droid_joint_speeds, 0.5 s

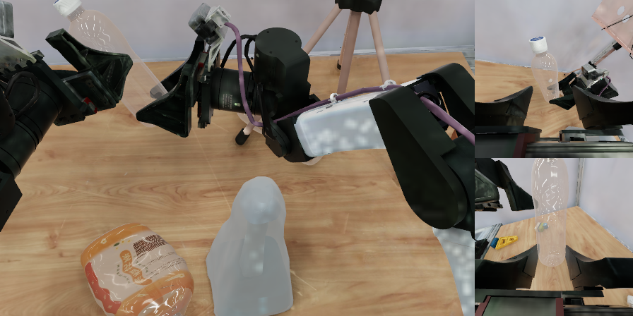R joints 28 128 82 50 -48 11, 449 83 179, 24 97 3, 96 -23 -16, 55. L joints -19 80 41 41 2 -29, 419 145 267, 94 -34 4, -32 -81 49, 90. Camera -121 1 707, 65 -5 -76, -7 -100 0

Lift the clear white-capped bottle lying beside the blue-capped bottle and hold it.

[0.00, 0.01, 0.01, -0.01, 0.00, -0.01, 0.84, 0.00, 0.00, 0.00, 0.00, 0.00, 0.00, 0.01]
